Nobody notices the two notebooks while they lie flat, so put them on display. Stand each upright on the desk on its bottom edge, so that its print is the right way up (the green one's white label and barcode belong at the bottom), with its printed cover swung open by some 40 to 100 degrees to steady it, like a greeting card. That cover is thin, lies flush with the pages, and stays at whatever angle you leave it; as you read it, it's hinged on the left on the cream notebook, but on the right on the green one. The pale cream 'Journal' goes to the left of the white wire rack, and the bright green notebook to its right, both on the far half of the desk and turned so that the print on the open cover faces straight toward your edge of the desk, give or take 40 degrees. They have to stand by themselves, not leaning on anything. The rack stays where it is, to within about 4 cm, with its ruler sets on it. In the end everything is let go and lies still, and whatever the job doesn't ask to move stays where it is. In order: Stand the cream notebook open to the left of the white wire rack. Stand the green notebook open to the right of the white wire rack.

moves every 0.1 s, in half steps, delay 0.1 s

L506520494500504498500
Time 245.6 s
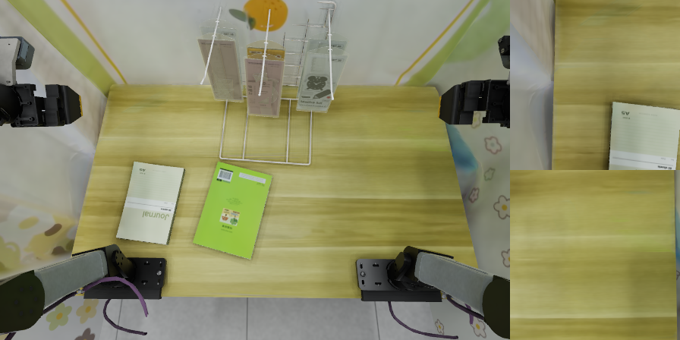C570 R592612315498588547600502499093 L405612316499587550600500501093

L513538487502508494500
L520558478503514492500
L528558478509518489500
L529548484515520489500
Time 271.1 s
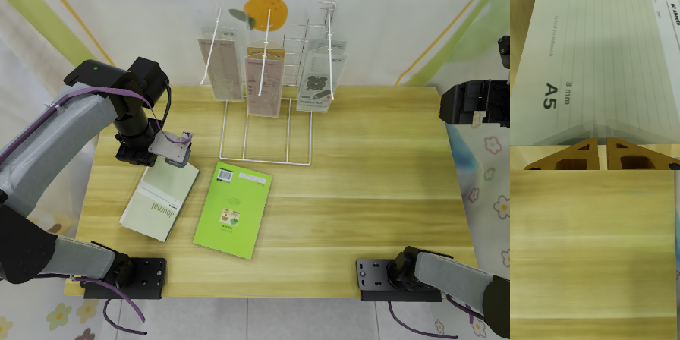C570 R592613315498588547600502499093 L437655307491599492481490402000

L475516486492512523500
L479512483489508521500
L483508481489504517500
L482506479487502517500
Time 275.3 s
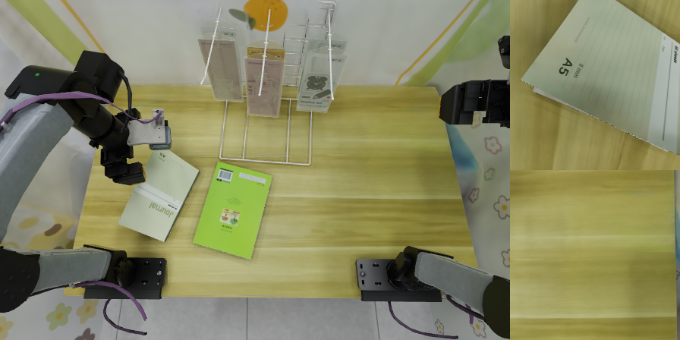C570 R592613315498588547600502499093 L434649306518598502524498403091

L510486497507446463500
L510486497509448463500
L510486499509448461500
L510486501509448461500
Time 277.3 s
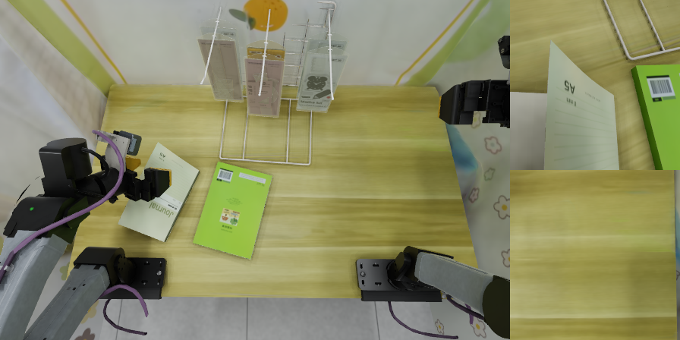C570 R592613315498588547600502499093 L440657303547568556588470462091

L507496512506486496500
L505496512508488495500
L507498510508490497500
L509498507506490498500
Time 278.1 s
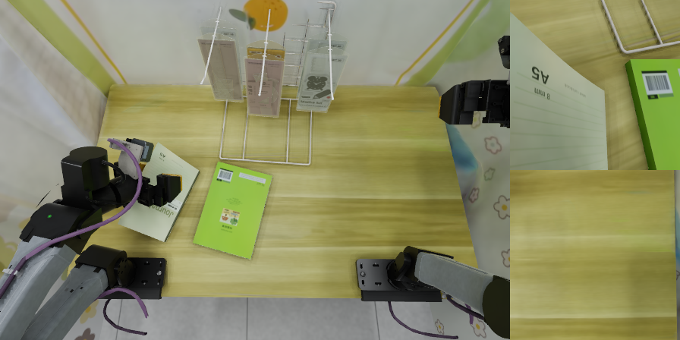C570 R592613315498588547600502499093 L444661302546568557588470464091

L497484514508492495500
L499484512508492495500
L499486510506492496500
L497486510506492496500
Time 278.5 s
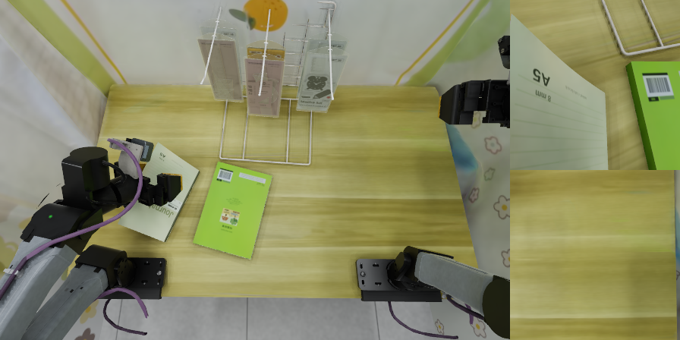C570 R592613315498588547600502499093 L444661302546567558588470465091

L497486510506492498500
L497486510506492498500
L497486510506492498500
L499486510506492496500
L499486510506492496500
L501488508506494498500
L501488508506496498500
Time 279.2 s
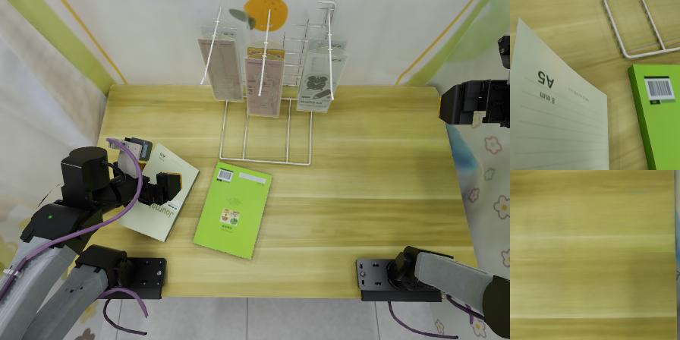C570 R592613315498588547600502499093 L443660303545567559589470466091

L500490506504496498500
L498490506504496498500
L498490506504496498500
L498490506504496498500
L498490506504496498500
L498490506504496498500
L498490506504496498500
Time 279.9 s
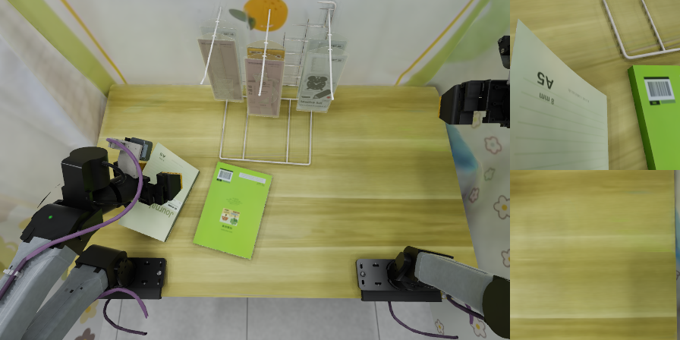C570 R592613315498588547600502499093 L443660303545567559589470466091

L500490506
L500494506
L500496504
L502496502
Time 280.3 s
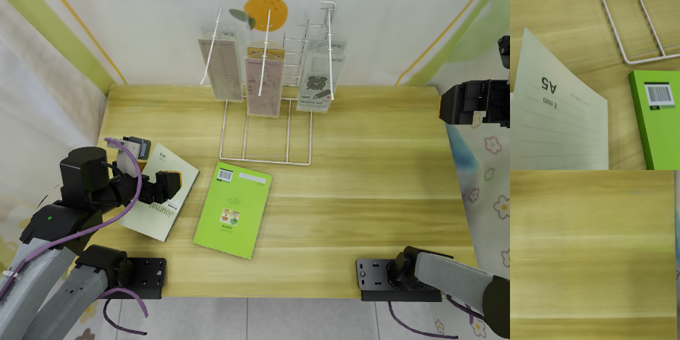C570 R592613315498588547600502499093 L443659303545566561589469467091

hold
hold
L502498502502500500460
L502498500502502500460
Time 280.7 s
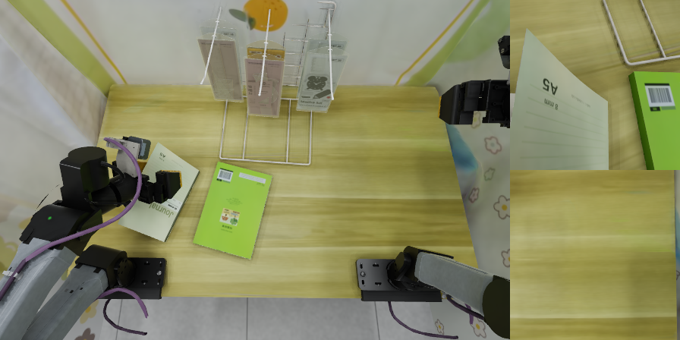C570 R592613315498588547600502499093 L443659303545566561589469468074

L502498500502502500460
L502500500500502500460
L502500500500502500460
L502500500500502500476
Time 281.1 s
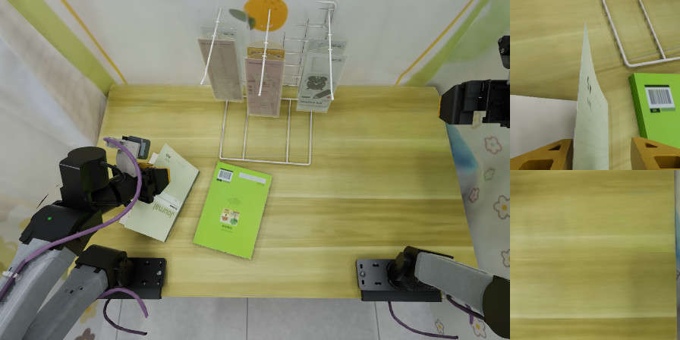C570 R592613315498588547600502499093 L443659303545565561589469467006

L502500500500502500494
L498502500
L498504500
hold
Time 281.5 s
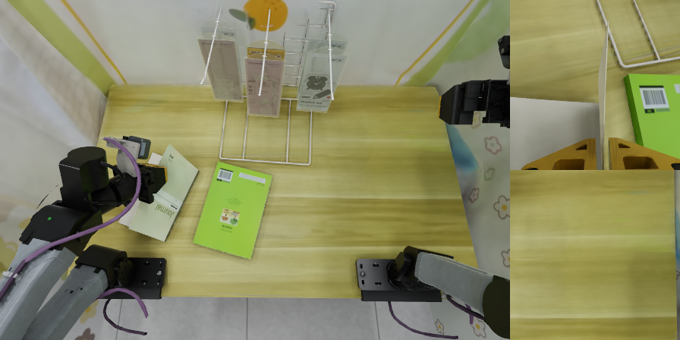C570 R592613315498588547600502499093 L444658303546564561589468467002

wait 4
L498482500
L500462498
L499452508496504504499
L497446518492508505499
L495456520486520507499
L495470514480532507499
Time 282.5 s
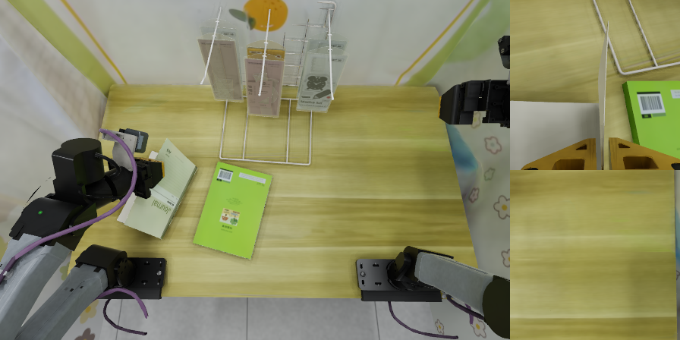C570 R592613315498588547600502499093 L443652306544567559589471466002

L500478496478544508499
L505482480478554508499
L509486463476558508499
L511486455476560506499
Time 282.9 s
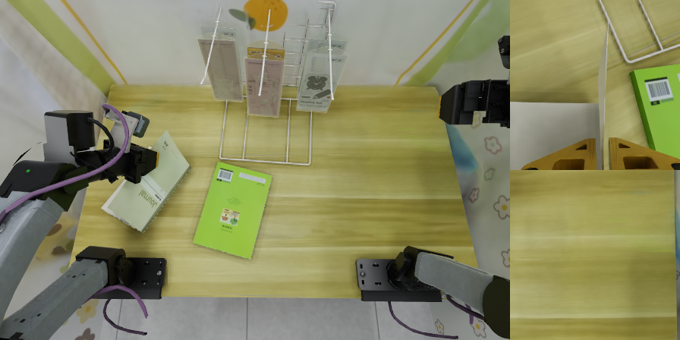C570 R592613315498588547600502499093 L441651309547577543585474453002

L512490449476560506499
L514492445474560504499
L514490443472558506499
L516490441472558506499
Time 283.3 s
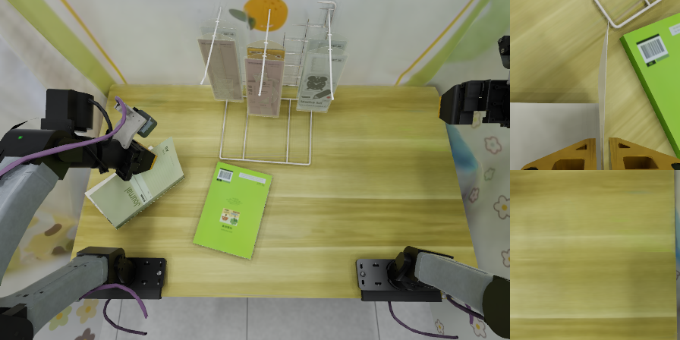C570 R592613315498588547600502499093 L440651307548584525572478435002

L514488441472556506499
L512492439473556510499
L509492437471556514499
L507494437471554516499
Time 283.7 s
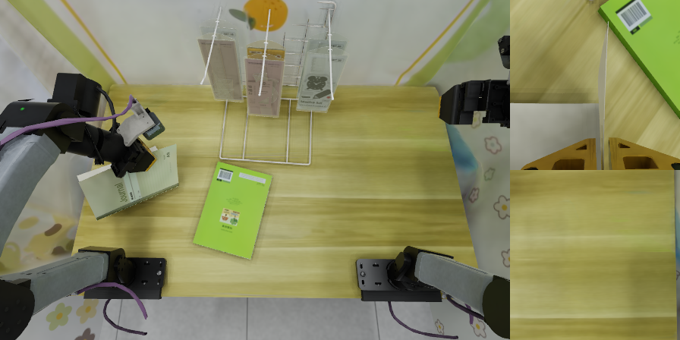C570 R592613315498588547600502499093 L441651305544589508556480419002

L502494440471552520499
L498494440472552522499
L494494442472550524499
L490494447474550526499
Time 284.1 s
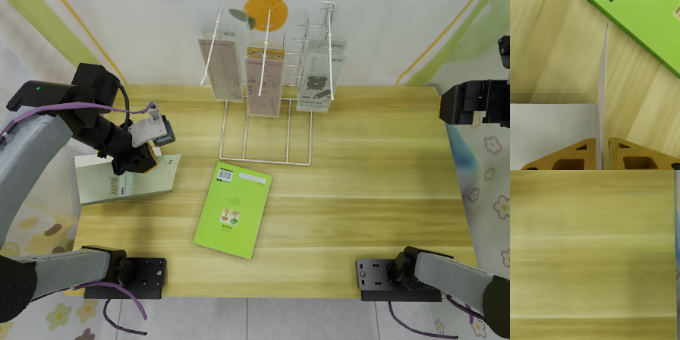C570 R592613315498588547600502499093 L441651302533594495537482409002

L486494451476548528499
L485492453478550530499
L481492459480548532499
L476494468482548533499
